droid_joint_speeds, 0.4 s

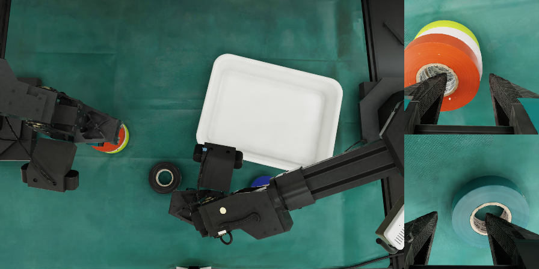R joints 23 33 -4 0 61 123, -187 -32 22, 0 0 -100, -17 -99 0, 42. L joints -8 -6 45 1 50 91, -34 211 61, 0 0 -100, 16 99 0, 37. Camera -137 3 676, 16 -3 -99, 1 -100 3

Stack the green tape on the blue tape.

[-0.01, -0.01, 0.01, 0.00, -0.01, 0.00, 0.85, 0.00, -0.05, -0.04, 0.01, 0.07, 0.00, 0.44]
